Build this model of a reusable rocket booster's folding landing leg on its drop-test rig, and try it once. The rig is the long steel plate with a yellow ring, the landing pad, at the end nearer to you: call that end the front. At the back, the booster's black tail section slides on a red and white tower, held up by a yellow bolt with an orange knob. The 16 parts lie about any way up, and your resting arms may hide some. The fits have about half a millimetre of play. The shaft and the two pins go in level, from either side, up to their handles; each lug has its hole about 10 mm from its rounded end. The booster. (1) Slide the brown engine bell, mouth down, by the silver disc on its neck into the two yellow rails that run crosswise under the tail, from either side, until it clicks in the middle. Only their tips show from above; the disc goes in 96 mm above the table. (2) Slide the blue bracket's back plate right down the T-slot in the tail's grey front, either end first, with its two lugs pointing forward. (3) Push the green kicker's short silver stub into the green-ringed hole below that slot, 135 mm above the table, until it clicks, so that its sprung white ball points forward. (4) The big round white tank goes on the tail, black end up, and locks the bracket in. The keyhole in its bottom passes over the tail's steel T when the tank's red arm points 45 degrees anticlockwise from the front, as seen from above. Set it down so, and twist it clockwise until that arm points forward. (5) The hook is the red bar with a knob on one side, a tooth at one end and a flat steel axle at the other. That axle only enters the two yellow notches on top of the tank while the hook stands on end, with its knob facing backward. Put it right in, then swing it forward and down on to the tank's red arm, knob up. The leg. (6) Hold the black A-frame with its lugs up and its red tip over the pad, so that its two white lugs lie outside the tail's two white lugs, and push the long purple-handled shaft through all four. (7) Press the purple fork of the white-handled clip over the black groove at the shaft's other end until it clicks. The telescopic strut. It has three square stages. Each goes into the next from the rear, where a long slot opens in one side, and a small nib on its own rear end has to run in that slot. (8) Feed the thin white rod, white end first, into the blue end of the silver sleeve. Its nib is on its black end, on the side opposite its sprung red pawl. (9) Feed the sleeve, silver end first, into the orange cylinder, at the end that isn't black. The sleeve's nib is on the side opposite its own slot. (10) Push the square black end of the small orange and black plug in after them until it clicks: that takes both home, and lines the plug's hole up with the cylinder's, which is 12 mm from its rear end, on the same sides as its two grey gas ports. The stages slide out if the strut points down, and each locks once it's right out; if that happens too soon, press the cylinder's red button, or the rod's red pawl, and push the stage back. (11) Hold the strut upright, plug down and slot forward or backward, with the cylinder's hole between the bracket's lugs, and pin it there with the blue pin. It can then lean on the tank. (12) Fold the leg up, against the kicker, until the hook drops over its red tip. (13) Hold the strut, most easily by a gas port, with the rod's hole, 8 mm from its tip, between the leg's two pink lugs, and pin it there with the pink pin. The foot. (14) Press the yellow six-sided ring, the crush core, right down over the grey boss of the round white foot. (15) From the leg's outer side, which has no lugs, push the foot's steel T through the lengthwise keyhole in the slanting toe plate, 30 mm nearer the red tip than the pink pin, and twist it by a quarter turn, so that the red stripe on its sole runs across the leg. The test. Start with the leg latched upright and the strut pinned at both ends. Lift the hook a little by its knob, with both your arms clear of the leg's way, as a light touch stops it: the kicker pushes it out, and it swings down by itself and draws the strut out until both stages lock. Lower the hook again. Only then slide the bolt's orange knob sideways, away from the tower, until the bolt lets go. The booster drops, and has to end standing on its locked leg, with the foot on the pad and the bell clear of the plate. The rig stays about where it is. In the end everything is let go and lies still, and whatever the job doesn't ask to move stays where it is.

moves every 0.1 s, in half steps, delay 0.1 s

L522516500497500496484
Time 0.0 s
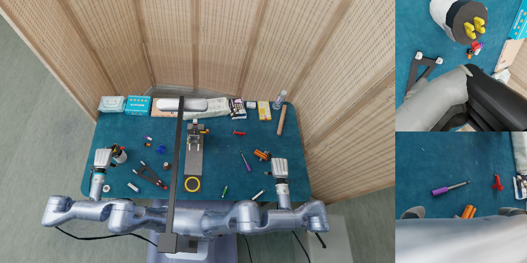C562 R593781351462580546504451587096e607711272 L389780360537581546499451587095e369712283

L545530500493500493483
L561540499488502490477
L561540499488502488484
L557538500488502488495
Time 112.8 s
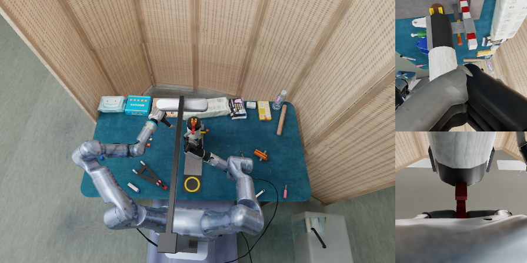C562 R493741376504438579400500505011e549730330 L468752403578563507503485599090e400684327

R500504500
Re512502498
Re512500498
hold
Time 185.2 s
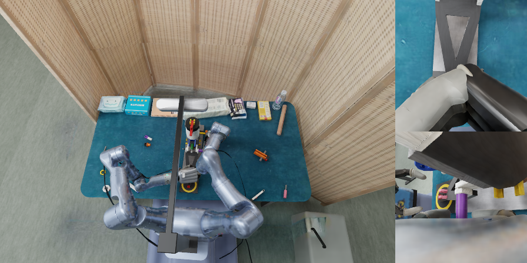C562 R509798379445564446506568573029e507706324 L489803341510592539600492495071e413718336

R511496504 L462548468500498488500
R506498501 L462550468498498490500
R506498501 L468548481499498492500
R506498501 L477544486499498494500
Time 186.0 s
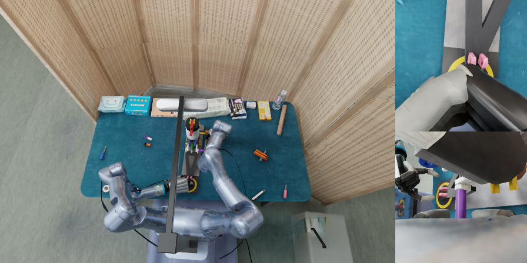C562 R511797380445564446507568573029e509705325 L479819332520591537598480497071e407738325

L502518500
L500516500
L500514498
L500514498
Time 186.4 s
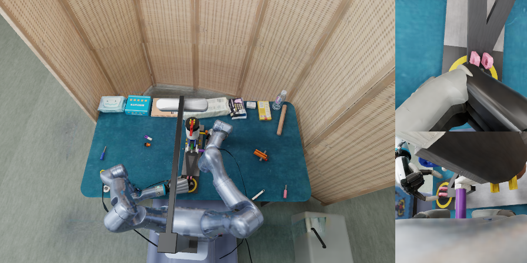C562 R511797380445564446507568573029e509705325 L480822332520591537598480497071e408741323

L500512498
L500510500
L500506500
hold
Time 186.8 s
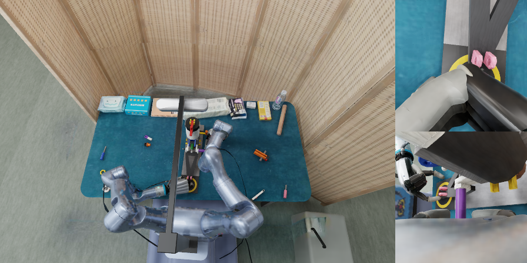C562 R511797380445564446507568573029e509705325 L480825332520591537598480497071e408743322

hold
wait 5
L504502499
L508502499
L512502500
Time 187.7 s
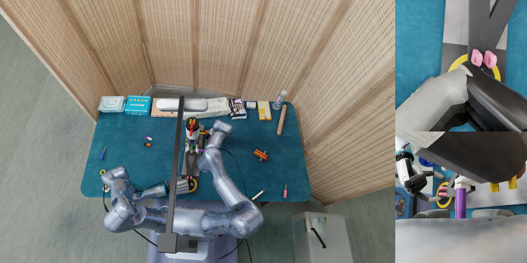C562 R511797380445564446507568573029e509705325 L480825331520591537598480497071e409743322

L516500501
L522498500
L526496497
L528496497
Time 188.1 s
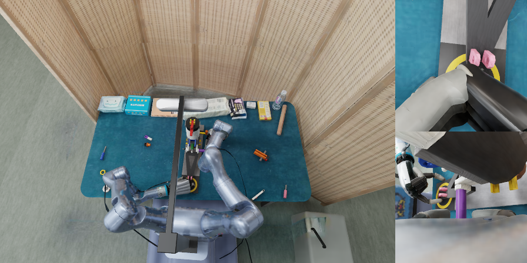C562 R511797380445564446507568573029e509705325 L482826332519591538598481497071e410744322

L528496497
L522496496
L500500500500500500500
L500500500
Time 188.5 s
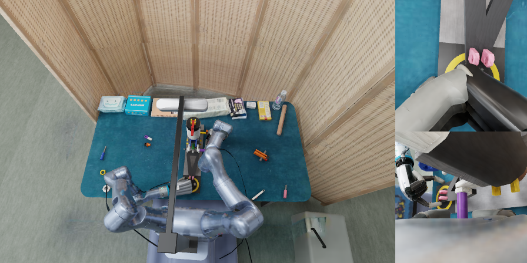C562 R511797380445564446507568573029e509705325 L484825331519591537598481497071e411744322

L504502501
hold
hold
hold
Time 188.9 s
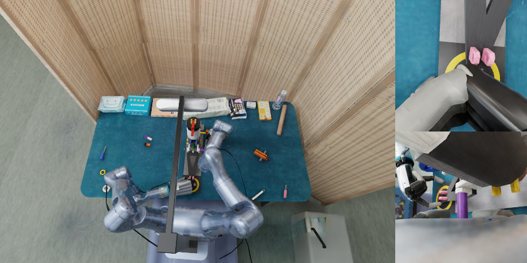C562 R511797380445564446507568573029e509705325 L484826331519591537598480497071e410743323

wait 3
L496470501
L490440502
L491430506495494505500
L494434509492486514500
L492454524489480518492
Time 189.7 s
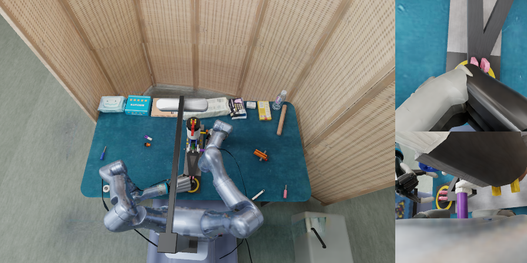C562 R511797380445564446507568573029e509705325 L481815334513591539599485501071e408735327

L490472538485476519492
L481488552491476516490
L479494552494480509492
L471500556494480511500
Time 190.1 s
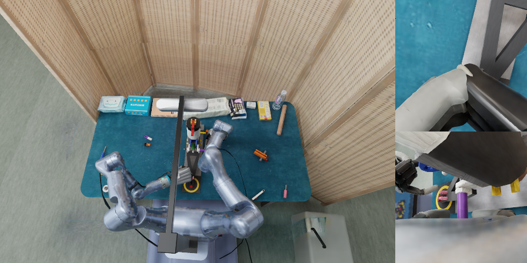C562 R511797380445564446507568573029e509705325 L477811343495595532598499519062e407724332

L468500558495482509492
L467502557497484507492
L460508560499482508500
L476502539501490504500
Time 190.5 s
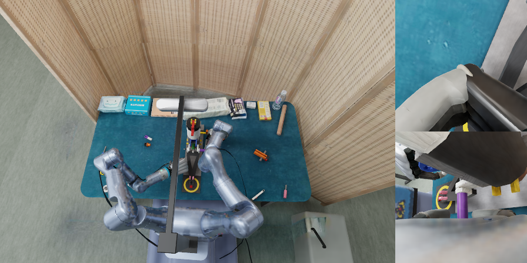C562 R511797380445564446507568573029e509705325 L470813355484595527594506533053e407719334

L474502537501490504492
L462504547499484504492
L454504561501482504500
L472502539501490504500
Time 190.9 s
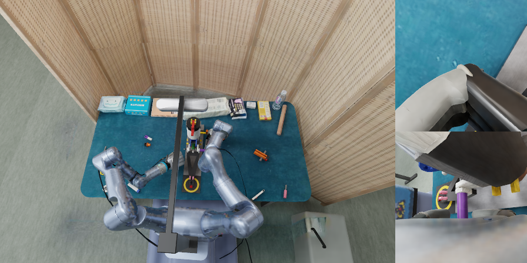C562 R511797380445564446507568573029e509705325 L463814364479595524590509543045e406716334

L468502538501490504493
L459504546500486502493
L447504558502482502500
L466504536500488502500
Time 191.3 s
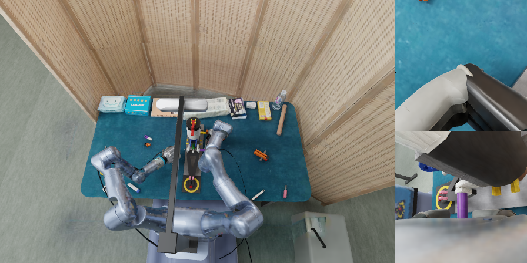C562 R511797380445564446507568573029e509705325 L456814373476595521585511551038e406714334

L463502535500490502500
L455502542500486500500
L441502555502482502500
L462502535502488502500
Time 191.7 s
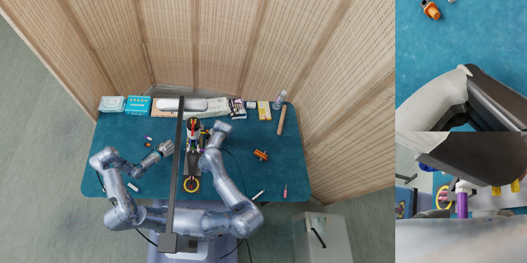C562 R511797380445564446507568573029e509705325 L446815382473595518579511560038e404714333

L461500533502490500500
L452502541500486498500
L436500554502482502500
L460500536502488502500
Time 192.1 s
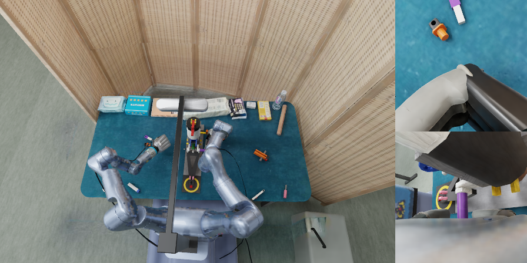C562 R511797380445564446507568573030e509705325 L439816389473595516574510566038e403714332

L461500531502488500500
L452500539502484498500
L438498550504482497500
L461500531502490498500
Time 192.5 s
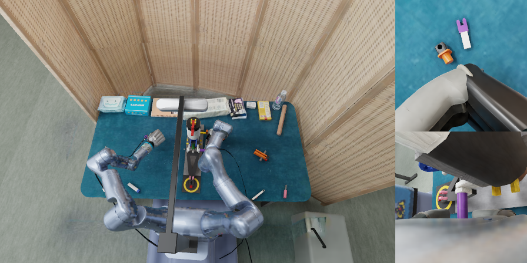C562 R511797380445564446507568573030e509705325 L430816397473595514567508574038e401715332

L459498530502488500500
L454498537504484497500
L446496540503484495500
L459498530502488498500
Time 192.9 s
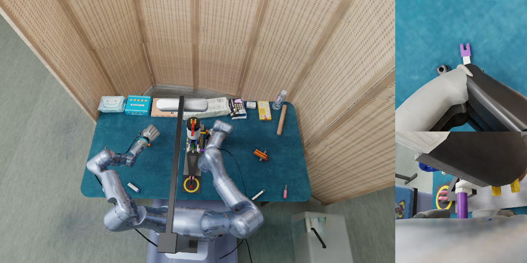C562 R511797380445564446507568573030e509705325 L422815404474596513560505580038e401716331

L464498527502490500500
L473500521502490498500
L473500519504492497500
L478500514502494498500
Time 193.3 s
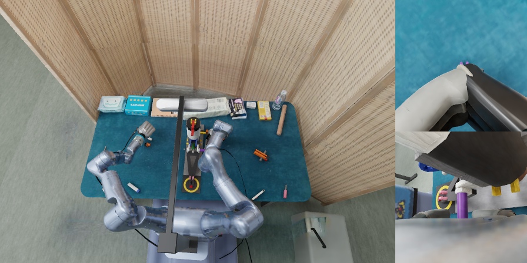C562 R511797380445564446507568573030e509705325 L416815409475596513554503584038e400718330

L480500512502494500500
L486498511
L487500506500496498500
L485500509500496498500
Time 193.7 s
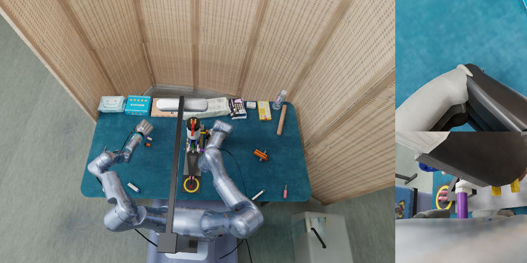C562 R511797380445564446507568573030e509705325 L412814412476596513551501586038e400720330

L485500509502496498500
L489500506
L494500501
hold
